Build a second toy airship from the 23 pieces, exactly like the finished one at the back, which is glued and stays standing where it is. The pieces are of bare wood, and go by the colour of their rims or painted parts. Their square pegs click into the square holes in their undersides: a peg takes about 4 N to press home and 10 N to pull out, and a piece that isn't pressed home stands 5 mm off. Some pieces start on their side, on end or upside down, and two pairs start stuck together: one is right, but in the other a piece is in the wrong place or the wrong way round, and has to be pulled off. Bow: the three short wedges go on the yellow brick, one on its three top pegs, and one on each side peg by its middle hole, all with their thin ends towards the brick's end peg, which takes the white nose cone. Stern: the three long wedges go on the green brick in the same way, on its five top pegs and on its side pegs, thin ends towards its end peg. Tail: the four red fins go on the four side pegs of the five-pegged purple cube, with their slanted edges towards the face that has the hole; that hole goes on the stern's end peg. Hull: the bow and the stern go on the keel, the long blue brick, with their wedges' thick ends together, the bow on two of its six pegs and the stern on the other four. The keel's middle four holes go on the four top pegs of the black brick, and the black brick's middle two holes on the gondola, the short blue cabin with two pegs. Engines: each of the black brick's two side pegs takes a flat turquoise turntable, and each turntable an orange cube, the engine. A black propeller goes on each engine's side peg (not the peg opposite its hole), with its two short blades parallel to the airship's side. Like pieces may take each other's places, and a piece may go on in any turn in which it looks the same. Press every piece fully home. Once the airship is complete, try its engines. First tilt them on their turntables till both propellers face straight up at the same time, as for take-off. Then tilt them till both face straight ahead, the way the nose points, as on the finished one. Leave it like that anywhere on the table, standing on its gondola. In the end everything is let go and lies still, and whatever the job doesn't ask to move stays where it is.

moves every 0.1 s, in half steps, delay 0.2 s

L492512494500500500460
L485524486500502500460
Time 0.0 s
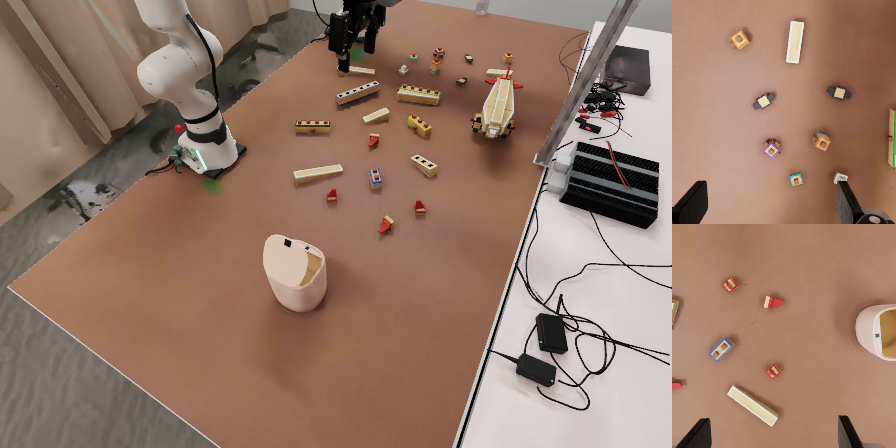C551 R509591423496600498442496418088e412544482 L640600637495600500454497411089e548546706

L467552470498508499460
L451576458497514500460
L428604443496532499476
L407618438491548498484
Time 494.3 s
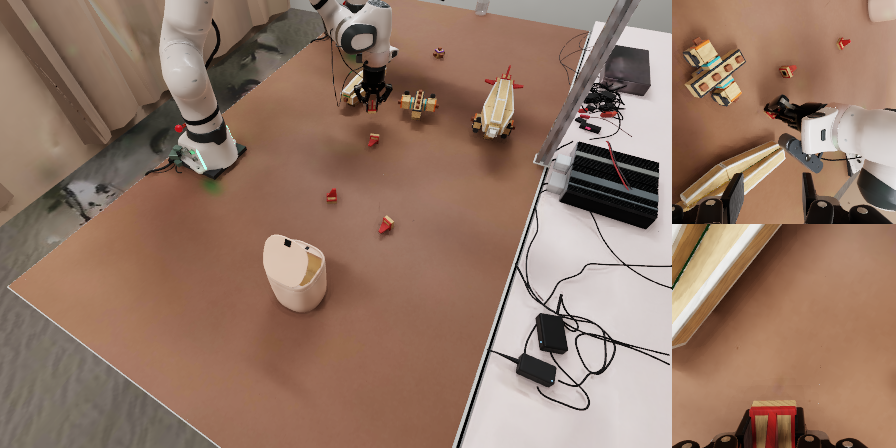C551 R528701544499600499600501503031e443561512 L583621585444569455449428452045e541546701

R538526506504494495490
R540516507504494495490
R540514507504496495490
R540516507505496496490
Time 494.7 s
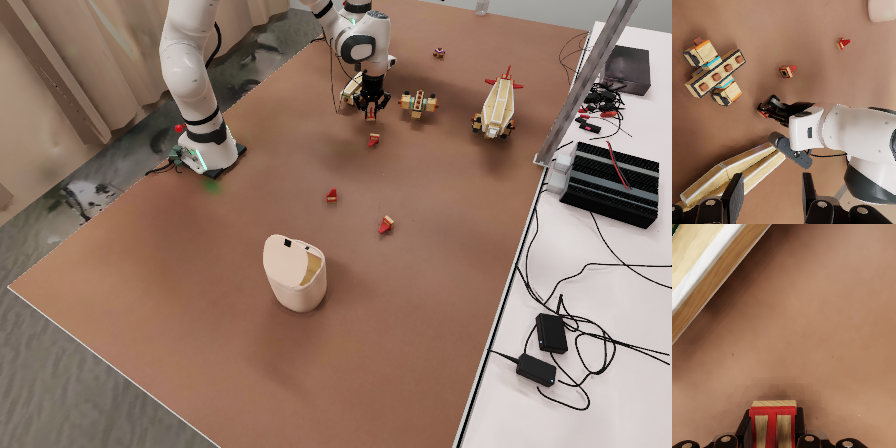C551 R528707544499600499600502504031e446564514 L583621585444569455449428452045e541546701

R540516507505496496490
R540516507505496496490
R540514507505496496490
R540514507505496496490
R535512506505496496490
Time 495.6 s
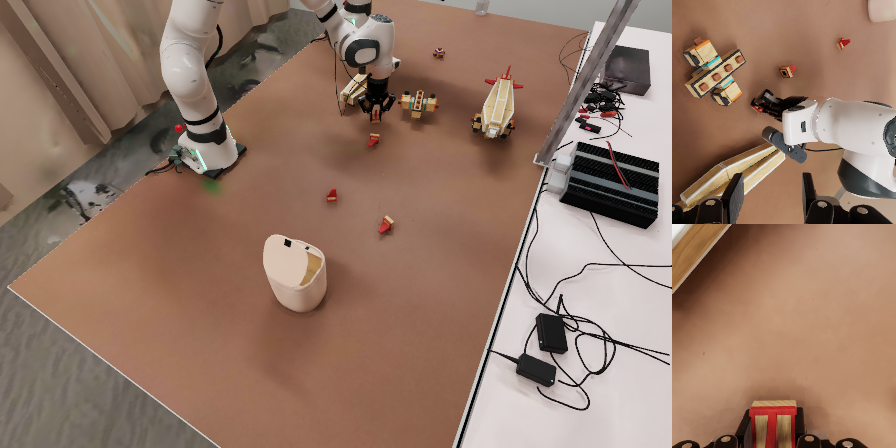C551 R533709544501600500600499506031e449567514 L583621585444569455449428452045e541546701

R494498505
R494498505
R493498502
R494498501
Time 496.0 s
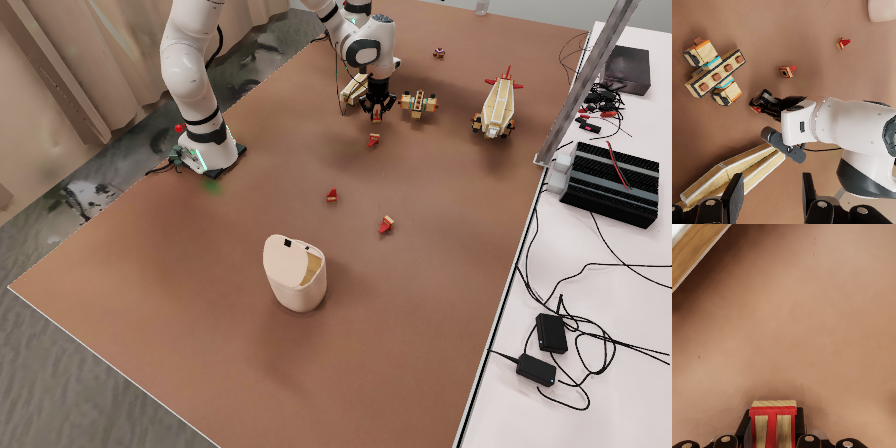C551 R533710545501600500600499507032e449567513 L583621585444569455449428452045e541546701

R496498499
R496498499
R496498499
R496498499
R496498499
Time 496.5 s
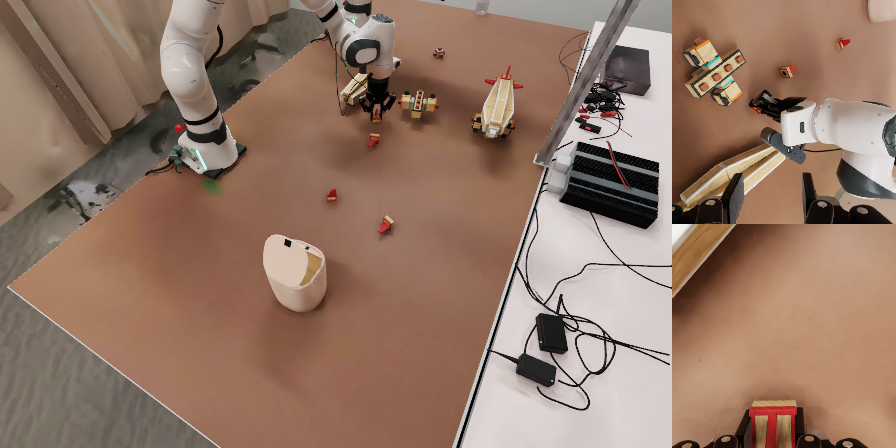C551 R533710545501600501600499506031e449567513 L583621585444569455449428452045e541546701

R496498499
R496498499
R496498499
R497498500500500500514 L503510512500500500528
R500498500500500500513 L508520523501500498528
R500498500500500500513 L519544552502502494526
R500498500500500500507 L530564577503504490513
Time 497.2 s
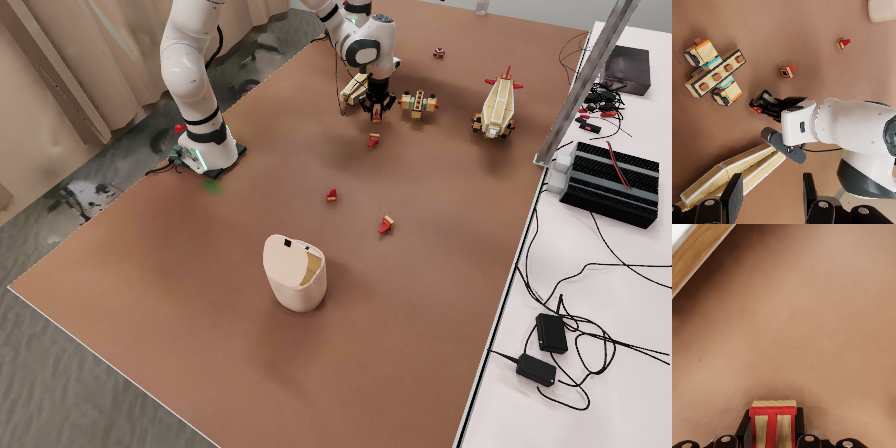C551 R533710545500600501600499506034e449567513 L583621585444569455449428452052e541546701

R500482500 L542586611510508477500
R500468500 L548600636514512465500
R500430497 L547600650517514458500
R496394495 L544596658518516453500
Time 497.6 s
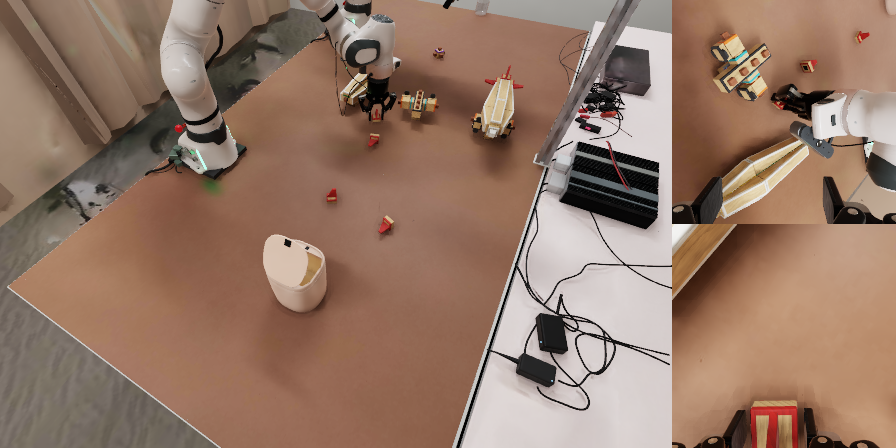C551 R533709545500600501600499506045e449566513 L589632595446573458444432452072e542545702

R484380448517508498504 L540592660518518453500
R474376405536516495500 L540590660519520454500
R461404358549520492500 L540592657519522454500
R457432330553524490500 L542594654521524456500
